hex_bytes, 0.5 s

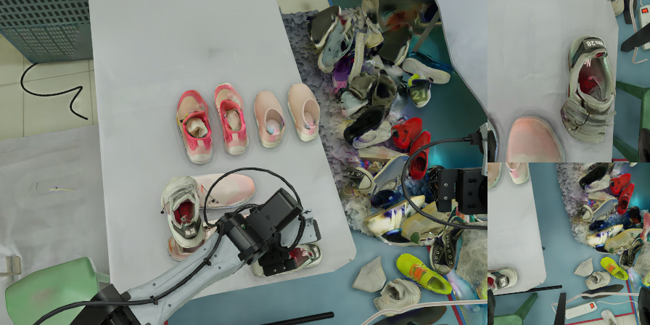R 370 633 206, -4 88 47, 100 1 7, 98. L 82 864 151, 39 91 13, 24 4 -97, 96. Camera 1052, 0 93 36, 100 0 0

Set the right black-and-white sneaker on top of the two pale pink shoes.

80080080080080080000078F80A93B7EA82783D025
